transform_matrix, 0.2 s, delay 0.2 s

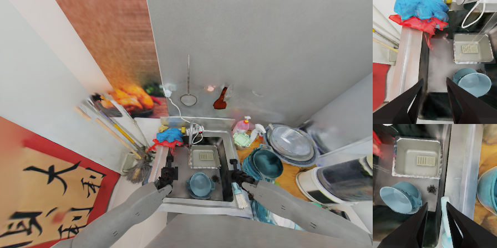R 345 -247 299, 43 3 -90, 6 -100 0, 38. L 359 158 345, 57 0 -82, -1 -100 -1, 49. Base. Camera 161 57 1092, 62 0 -79, 1 -100 0
right matrix: 0.899 0.063 0.433 0.345 0.056 -0.998 0.028 -0.247 0.434 -0.001 -0.901 0.299; gripper: 0.038
left matrix: 0.824 -0.010 0.567 0.359 -0.012 -1.000 -0.001 0.158 0.567 -0.006 -0.824 0.345; gripper: 0.049
base: 0.000 0.000 0.000

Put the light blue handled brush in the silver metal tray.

right matrix: 0.900 0.100 0.424 0.305 0.092 -0.995 0.039 -0.267 0.426 0.004 -0.905 0.307; gripper: 0.047
left matrix: 0.824 -0.010 0.567 0.359 -0.012 -1.000 0.000 0.158 0.567 -0.007 -0.824 0.345; gripper: 0.050
